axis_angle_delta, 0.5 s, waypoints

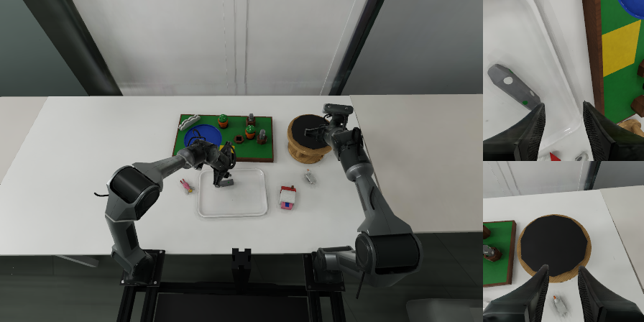R 368 -306 254, 69 -14 -71, -17 -99 3, 32. L 339 23 67, 24 -30 -92, 90 -27 33, 43. Camera -137 -21 907, 52 0 -86, 0 -100 0

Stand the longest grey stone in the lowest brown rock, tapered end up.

right position: 0.0 0.0 0.0; gripper: 3.3
left position: -4.2 5.0 -0.7; rotation: -0.65 0.51 0.56 38.0; gripper: 4.4
